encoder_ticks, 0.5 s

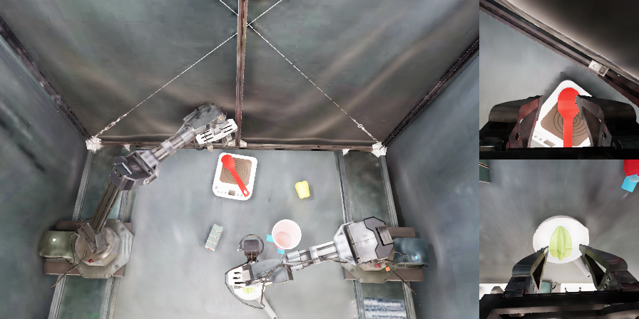R joints 14 22 9 1 57 100, -105 -54 49, -2 1 -100, 4 -100 -1, 59. L joints 44 41 -39 1 86 -76, 371 78 114, 2 1 -100, 49 -87 1, 43. Camera -208 12 1233, 43 -2 -90, 2 -100 2
2202,2294,2149,2063,2702,3186,59,2552,2516,1608,2065,3029,1180,43

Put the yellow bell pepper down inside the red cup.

2003,2194,2084,2099,2896,2922,60,2552,2516,1608,2065,3029,1180,44
